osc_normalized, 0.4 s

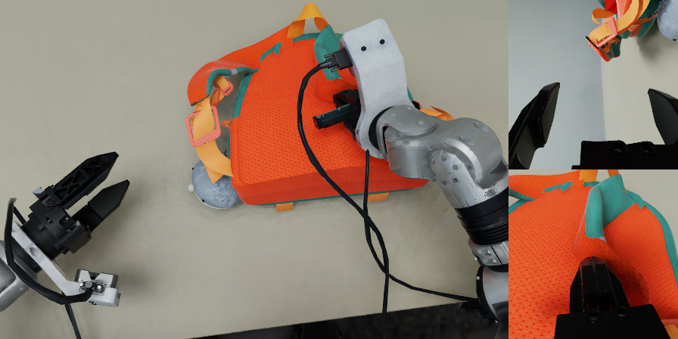R 406 -88 121, 69 29 -67, 38 -92 0, 0. L 301 178 140, 71 -70 -7, -2 9 -100, 82. Camera 100 22 681, 35 0 -93, -1 -100 0

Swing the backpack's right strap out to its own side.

[0.087, -0.167, 0.146, 0.026, -0.083, -0.119, 1.00, 0.000, 0.000, 0.000, 0.000, 0.000, 0.000, -1.00]
